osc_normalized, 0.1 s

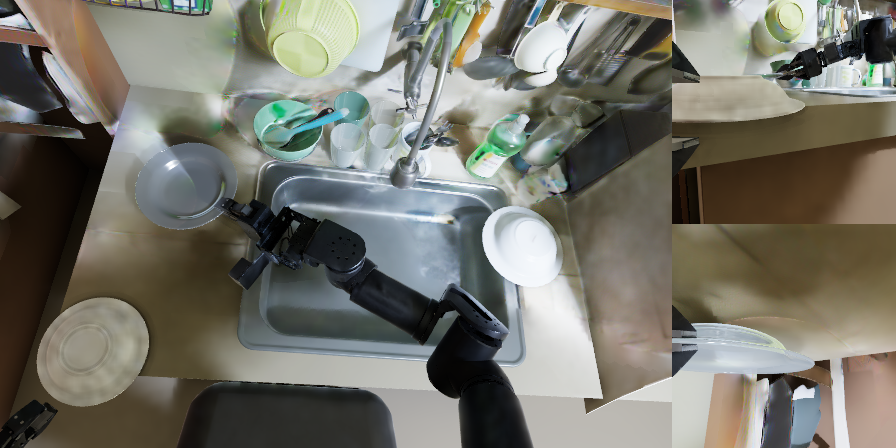R 495 173 50, 44 83 -34, 16 30 94, 4. L 78 428 12, 86 -49 -15, -13 7 -99, 41. Camera 150 3 847, 38 -8 -92, 7 -99 12

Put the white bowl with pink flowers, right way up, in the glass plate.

[0.004, -0.004, -0.012, 0.000, 0.000, 0.000, 1.00, 0.000, 0.000, 0.000, 0.000, 0.000, 0.000, 0.24]
